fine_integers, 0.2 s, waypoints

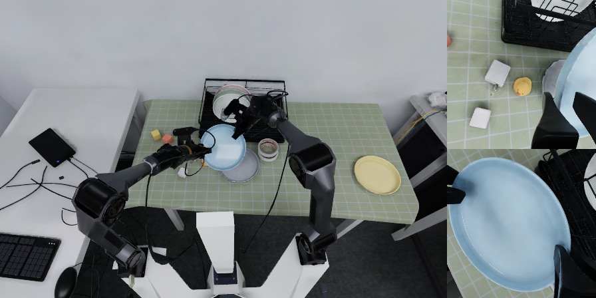R 426 -87 198, 25 33 -91, 82 -57 1, 5. L 361 62 170, 56 -35 -76, -19 -94 29, 29. Camera -177 -19 978, 55 -1 -83, -6 -100 -3
42579,-8730,19775,-25747,-13488,-5617,496,36059,6233,17046,26585,-1251,8652,2861

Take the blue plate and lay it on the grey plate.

42591,-8726,19793,-25746,-13479,-5625,0,36344,6422,16928,26586,-1079,8697,2760
